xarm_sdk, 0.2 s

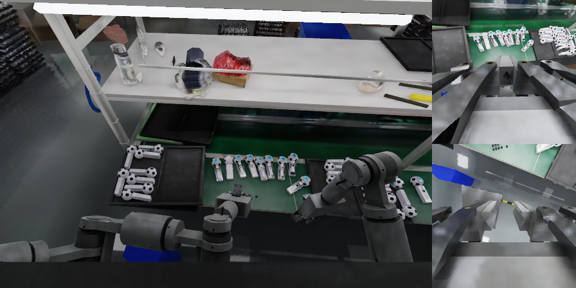R 341 -305 485, 1 1 -100, 22 -97 0, 29. L 423 -93 517, 53 -27 -80, -24 -96 16, 0. Base. Camera 107 1 1229, 62 0 -79, 0 -100 0
right.set_servo_cartesian([341.0, -305.5, 485.2, -179.8, -0.6, 12.9])
right.set_gripper_position(337)
left.set_servo_cartesian([423.0, -92.9, 517.1, 169.0, -35.0, -7.8])
left.set_gripper_position(0)
base.move(0.0, 0.0, 0.0)

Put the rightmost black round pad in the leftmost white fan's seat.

right.set_servo_cartesian([341.1, -305.2, 485.3, -179.8, -0.7, 12.9])
right.set_gripper_position(330)
left.set_servo_cartesian([422.9, -93.0, 517.1, 169.0, -35.0, -7.8])
base.move(9.9, 0.7, 0.2)
